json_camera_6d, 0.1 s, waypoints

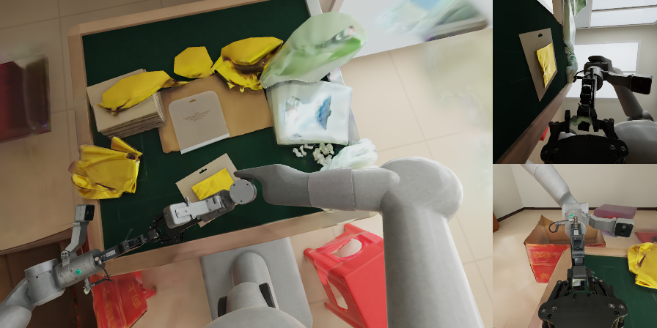R -238 181 556, -90 43 6, -42 -89 18, 22. L -246 186 561, 90 -38 21, 11 -25 -96, 34. Camera 703, -1 -19 -98
{"right": {"position": [-0.238, 0.181, 0.556], "rotation": [-0.133, -0.135, -0.982, -0.415, -0.892, 0.179], "gripper": 0.022}, "left": {"position": [-0.246, 0.186, 0.561], "rotation": [-0.416, -0.892, 0.180, 0.115, -0.248, -0.962], "gripper": 0.034}}

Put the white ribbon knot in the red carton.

{"right": {"position": [-0.238, 0.181, 0.556], "rotation": [-0.136, -0.136, -0.981, -0.414, -0.892, 0.181], "gripper": 0.039}, "left": {"position": [-0.246, 0.186, 0.561], "rotation": [-0.420, -0.891, 0.174, 0.119, -0.244, -0.962], "gripper": 0.000}}
